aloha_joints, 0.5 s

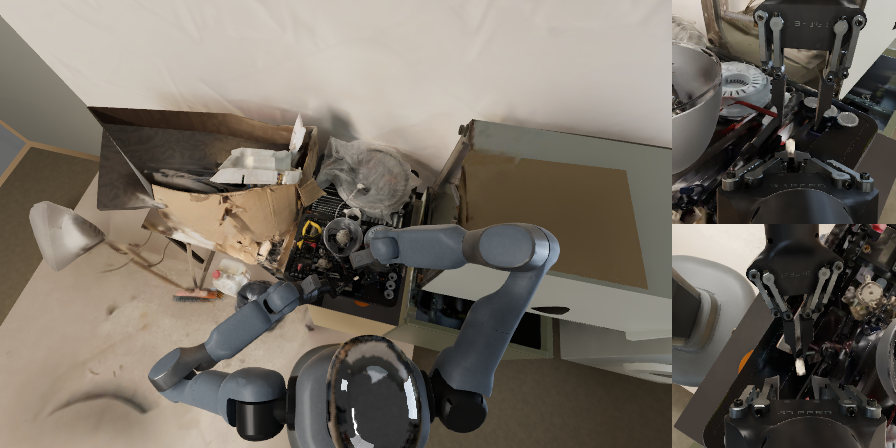R joints -111 -71 63 114 72 -20 -28, 357 -58 64, -4 17 -99, 96 27 0, 36. L joints 45 -37 17 -123 -36 33 17, 355 -28 36, 30 -77 -57, -93 -37 1, 8. Camera 67 55 1201, 40 -2 -92, -4 -100 1
[0.779, -0.649, 0.289, -2.149, -0.630, 0.578, 0.303, 0.08, -1.933, -1.240, 1.094, 1.984, 1.252, -0.348, -0.494, 0.35]

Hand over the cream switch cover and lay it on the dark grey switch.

[0.652, -0.647, 0.432, -2.206, -0.837, 0.725, -0.014, 0.00, -1.933, -1.240, 1.094, 1.984, 1.251, -0.348, -0.494, 0.35]
